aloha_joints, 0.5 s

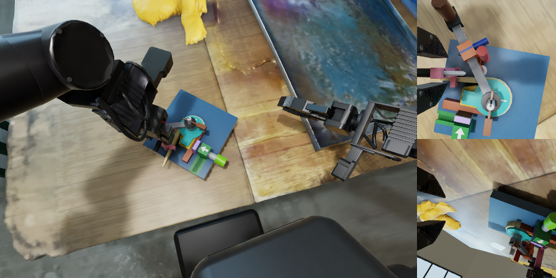R joints 126 -69 -107 -143 36 -5 2, 386 -227 170, 68 56 -47, 7 60 80, 33. L joints 39 156 42 -104 161 55 29, 388 116 146, 3 -2 -100, -55 -83 0, 37. Camera 170 38 709, 31 -8 -95, -25 -97 0
[0.679, 2.716, 0.738, -1.811, 2.816, 0.953, 0.503, 0.36, 2.202, -1.206, -1.872, -2.490, 0.631, -0.088, 0.043, 0.32]

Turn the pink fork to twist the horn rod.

[0.694, 2.712, 0.739, -1.824, 2.805, 0.931, 0.508, 0.36, 2.202, -1.206, -1.872, -2.490, 0.631, -0.088, 0.043, 0.33]
